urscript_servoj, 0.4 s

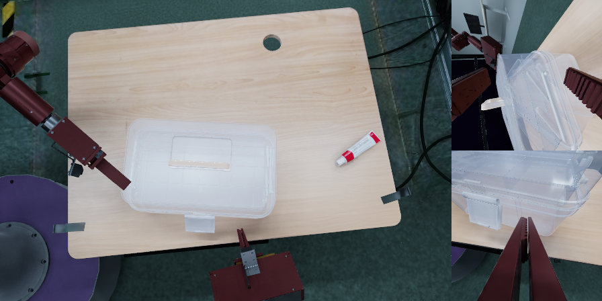R joints 48 52 -42 -81 7 -32 68, 518 -246 100, 17 81 -56, 98 -21 0, 0. L joints 37 92 -53 -113 151 -66 -68, 340 -32 160, 35 -79 -51, -26 44 -86, 92. Camera 474 -259 946, 11 23 -97, 90 -44 0
servoj([0.8398, 0.9036, -0.7349, -1.4086, 0.1223, -0.5599, 1.1863]) # right
rq_move(255) # right
servoj([0.6399, 1.5989, -0.9236, -1.9752, 2.6319, -1.1514, -1.1805]) # left
rq_move(0) # left

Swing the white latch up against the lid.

servoj([0.7803, 0.8612, -0.6847, -1.3923, 0.1355, -0.5978, 1.1260]) # right
servoj([0.6306, 1.5896, -0.9023, -1.9786, 2.6535, -1.1517, -1.2001]) # left
